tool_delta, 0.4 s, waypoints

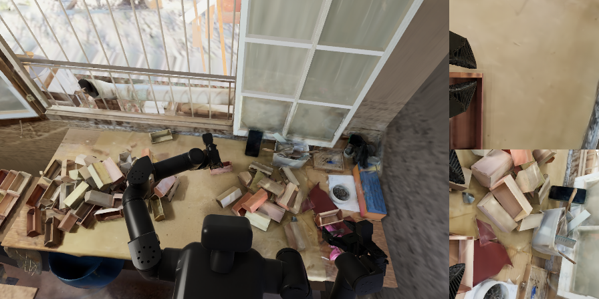R 482 1083 382, -23 59 78, 96 2 27, 95. L -45 1228 734, -9 94 33, 97 0 26, 18. Camera 1272, 2 82 57, 100 -3 0

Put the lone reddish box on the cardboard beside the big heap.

L500500500500500500482
